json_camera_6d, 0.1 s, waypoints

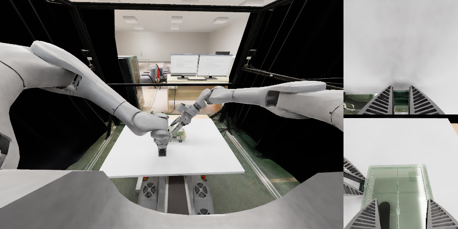R 3 107 719, -65 65 40, -3 -55 83, 81. L -53 198 658, -3 45 89, -100 3 -5, 26. Base. Camera 548, 0 -84 -55
{"right": {"position": [0.003, 0.107, 0.719], "rotation": [-0.760, -0.530, -0.377, -0.030, -0.550, 0.834], "gripper": 0.081}, "left": {"position": [-0.053, 0.198, 0.658], "rotation": [0.044, 0.893, -0.448, -0.999, 0.026, -0.046], "gripper": 0.026}, "base": [0.000, 0.000, 0.000]}

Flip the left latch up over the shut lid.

{"right": {"position": [0.003, 0.112, 0.720], "rotation": [-0.761, -0.534, -0.368, -0.022, -0.547, 0.837], "gripper": 0.080}, "left": {"position": [-0.053, 0.193, 0.647], "rotation": [0.035, 0.889, -0.456, -0.999, 0.023, -0.030], "gripper": 0.024}, "base": [0.000, 0.000, 0.000]}
